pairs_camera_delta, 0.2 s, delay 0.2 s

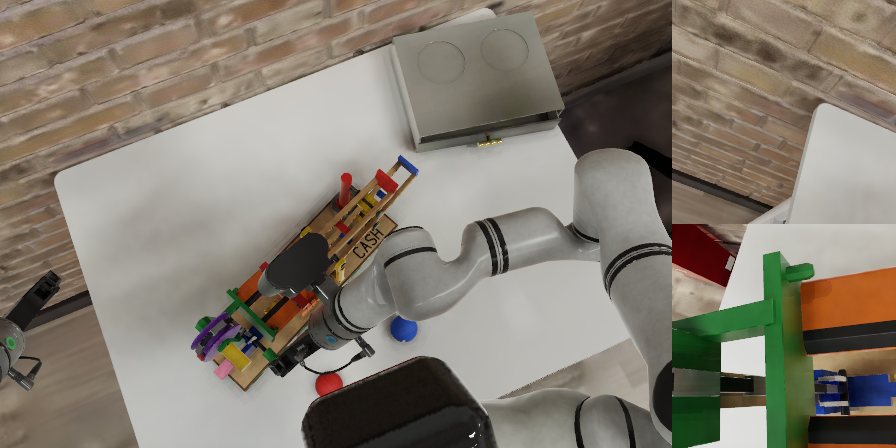R -77 193 897, -48 46 75, 59 -47 66, 13. L -375 81 824, -8 -32 94, 73 -66 -17, 20. Camera 990, 0 -27 -96

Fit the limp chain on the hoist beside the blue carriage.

R: position x=-1 y=+0 z=-9 rotation rx=+0.0 ry=-0.1 rz=-0.3 grip=-13 | L: position x=+0 y=+0 z=+0 grip=-1
